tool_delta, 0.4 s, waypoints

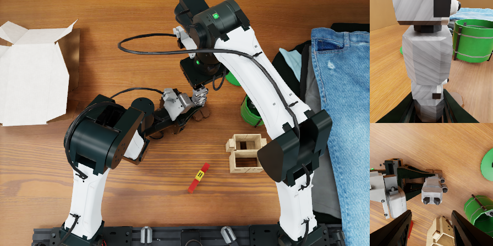R 58 687 346, -5 100 6, 87 1 49, 45. L 52 826 339, 86 18 48, 49 1 -87, 27. Camera 866, 2 95 32, 100 -2 0

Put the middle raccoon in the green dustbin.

R499499534499496502501 L500500500500500500494
